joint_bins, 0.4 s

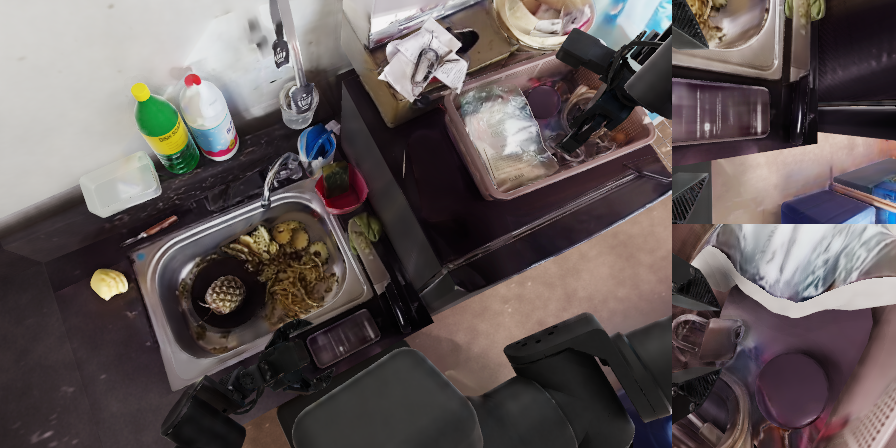R joints -11 -118 21 -98 -61 55 53, 327 -593 347, 5 3 -100, 43 -90 0, 53. L joints -1 54 -48 -132 5 33 -36, 204 8 92, 0 -71 -71, -100 1 0, 102. Camera 158 2 1134, 26 -13 -96, -45 -89 0

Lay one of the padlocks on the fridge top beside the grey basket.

131 135 128 128 128 128 121 128 128 128 128 128 128 128 128 255
